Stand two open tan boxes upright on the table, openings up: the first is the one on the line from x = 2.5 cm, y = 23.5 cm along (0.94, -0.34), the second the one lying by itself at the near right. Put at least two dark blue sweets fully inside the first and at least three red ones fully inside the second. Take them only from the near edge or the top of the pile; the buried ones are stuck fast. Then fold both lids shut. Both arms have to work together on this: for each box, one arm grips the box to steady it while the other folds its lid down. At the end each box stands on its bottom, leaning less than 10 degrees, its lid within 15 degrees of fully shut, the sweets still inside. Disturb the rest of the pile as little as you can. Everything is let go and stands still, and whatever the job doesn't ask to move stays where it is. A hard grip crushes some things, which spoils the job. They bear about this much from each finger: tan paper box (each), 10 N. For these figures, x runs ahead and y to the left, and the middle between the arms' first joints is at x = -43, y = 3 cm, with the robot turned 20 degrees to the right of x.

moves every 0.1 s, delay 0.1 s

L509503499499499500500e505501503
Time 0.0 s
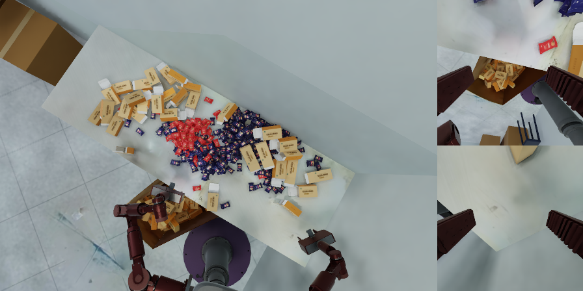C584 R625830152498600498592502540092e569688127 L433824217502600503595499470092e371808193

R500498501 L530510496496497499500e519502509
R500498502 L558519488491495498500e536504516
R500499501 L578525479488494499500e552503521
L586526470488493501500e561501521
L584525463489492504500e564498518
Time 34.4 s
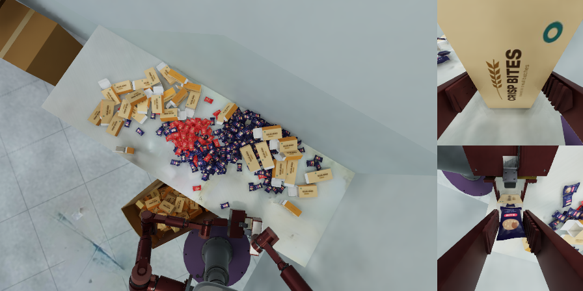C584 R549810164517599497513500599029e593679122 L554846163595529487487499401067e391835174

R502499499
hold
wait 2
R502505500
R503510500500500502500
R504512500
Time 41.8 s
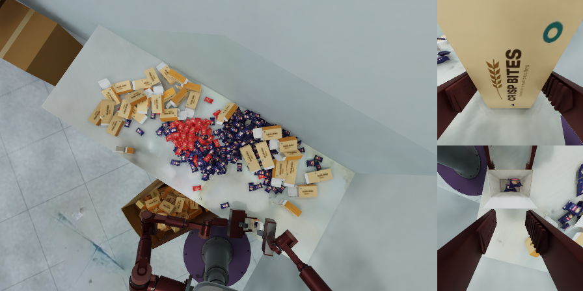C584 R561821163505600500514499599036e608681122 L554846163595529487487499401067e391835174

R487502501
R487504501
R488506501
R489507502
R491509501
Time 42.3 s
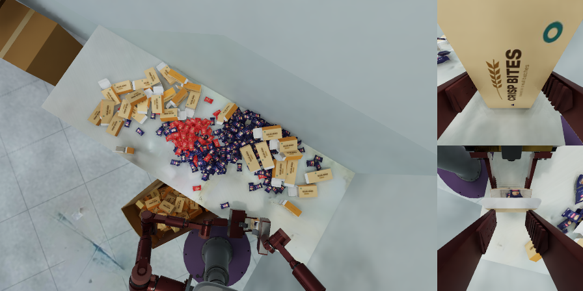C584 R555823164506600500514500599036e603683125 L554846163595529487487499401067e391835174

R492511501
R494512501
R496512500
R498507500
R499505500
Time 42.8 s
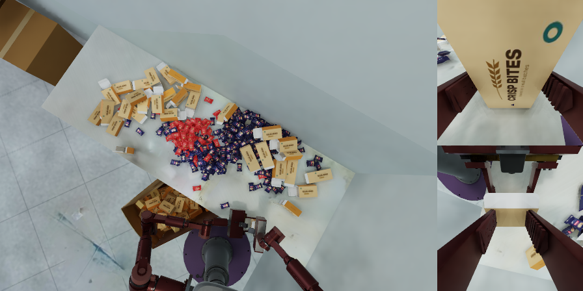C584 R552828164505600499514500599036e599685129 L554846163595529487487499401067e391835174

R499506500
R500506500
R500505500
R500502500
hold
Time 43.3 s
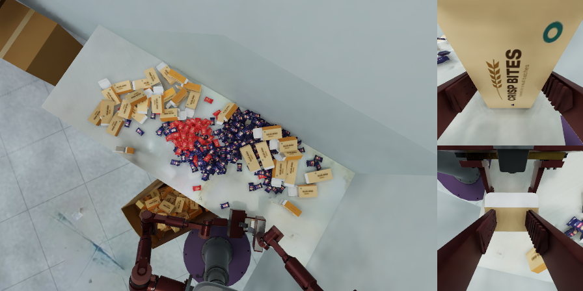C584 R552830164505600499514500599036e598686129 L554846163595529487487499401067e391835174

R501494500
R501489500
R501487500
R501486500
R501486500
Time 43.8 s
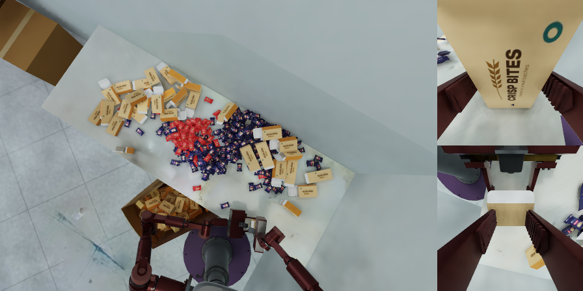C584 R552826164505600500514500599036e600684128 L554846163595529487487499401067e391835174

R501486500
R500492501
R500497501
hold
hold
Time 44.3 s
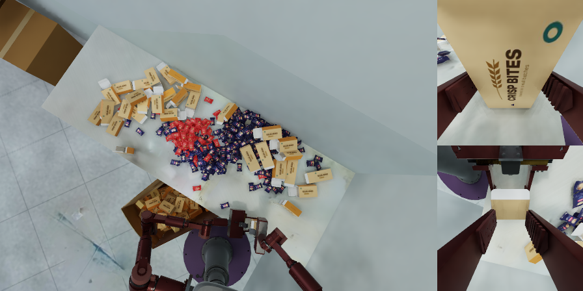C584 R553822164505600500514500599036e602682125 L554846163595529487487499401067e391835174

hold
R500500500500500501530 L500500500500500500516
R500500500500500501530 L500500500500500500516
R500500500500500500510 L500500499500500500505
hold
hold
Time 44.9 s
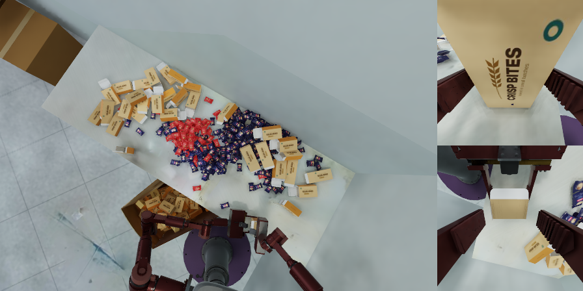C584 R553822164505600500514500599066e602682125 L554846163595529487487499401083e390835174

hold
L495500501
L490498502
L492499502
L493499501
L491499501
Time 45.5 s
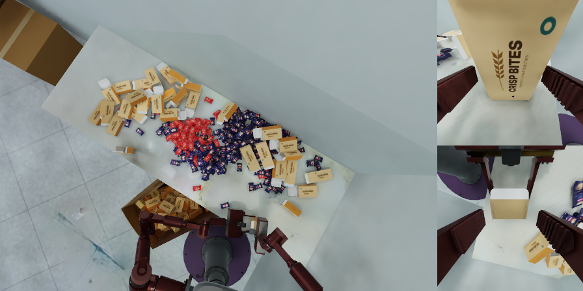C584 R553822164505600500514500599066e602682125 L551846164595529487487498401083e387834174

L491499501
L492499501
L493499501
L493499501
L494499501
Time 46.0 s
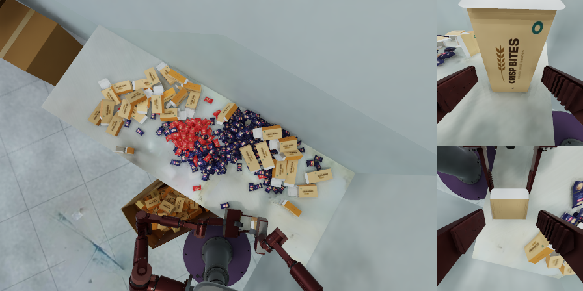C584 R553822164505600500514500599066e602682125 L546846165595529487487498401083e383833174

L495498500
L496497500
L496497500
L496497501
L497497501
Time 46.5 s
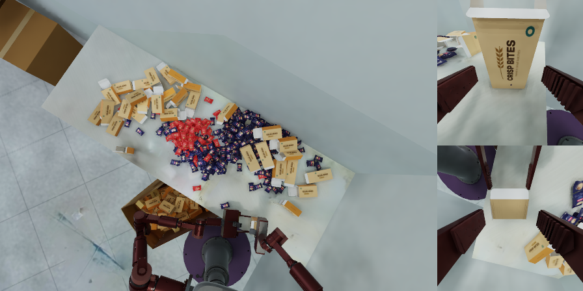C584 R553822164505600500514500599066e602682125 L544845164595529487487498401083e381832174

L498498500
L498499500
L499498500
L499497500
L499497500
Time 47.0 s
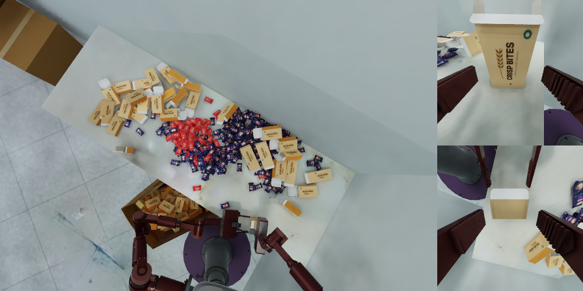C584 R553822164505600500514500599066e602682125 L543844164595530487487498401083e380831174

L499498501
L500498500
L500498500e500503496
L499497500
L499498500
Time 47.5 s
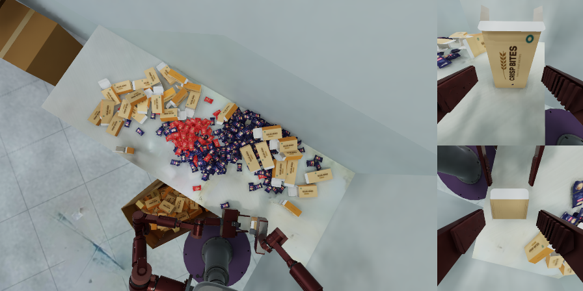C584 R553822164505600500514500599066e602682125 L543843165595530487487499401083e380831174

L499498500
L499498500
L499497500
L500498500
hold
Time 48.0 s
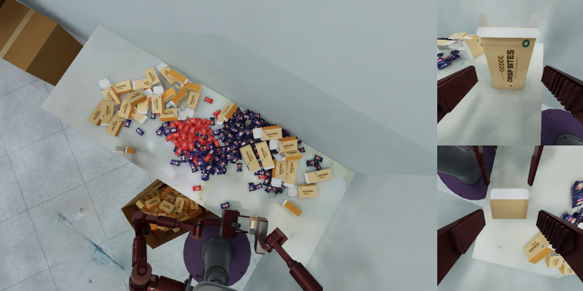C584 R553822164505600500514500599066e602683126 L543842164595530487487498401083e380831174

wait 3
R506501505499502499500e501502502
R522503520497507497500e500506508
R541505536495513494500e500512514
R556505545494517493500e499516519
R563503547493518493500e499519520
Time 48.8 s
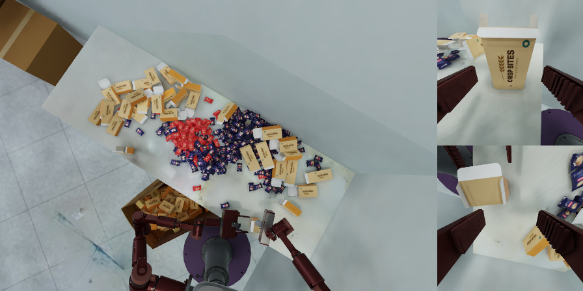C584 R568823178511599492531504595066e602687130 L543842165595530487487498401083e380831174

R563499544493517494500e499520521
R555497537494515496500e499519519
R542496528496512497500e499516515
R525497516497507498500e500510509
R509499505e500504504
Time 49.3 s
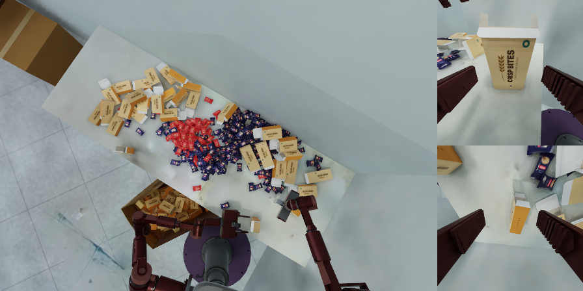C584 R594821195516597480553509584066e602695138 L543842165595530487487498401083e380831174

hold
hold
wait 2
R521518494499503499500e507505503
R561550477497509497500e517516509
R570555470497510496500e519518510
